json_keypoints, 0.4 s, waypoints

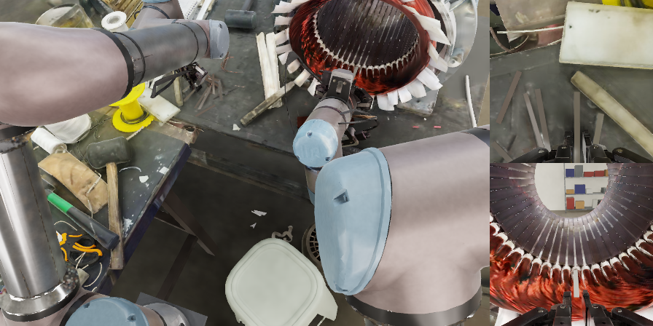R 672 53 86, 89 -8 -45, -10 -99 -3, 14. L 655 491 13, 0 0 -100, 32 95 0, 14. Camera 74 6 758, 42 29 -86, 32 -93 -16
{"right": {"points": [565.4, 62.0, 139.5, 674.1, 69.6, 86.4, 670.6, 35.7, 85.5]}, "left": {"points": [655.7, 491.4, 132.8, 660.5, 507.3, 12.8, 649.8, 475.3, 12.9]}}

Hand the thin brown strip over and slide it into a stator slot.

{"right": {"points": [570.9, 61.9, 139.2, 678.8, 62.2, 85.9, 676.8, 42.3, 85.5]}, "left": {"points": [655.5, 491.4, 132.8, 660.3, 507.3, 12.8, 649.6, 475.4, 12.9]}}
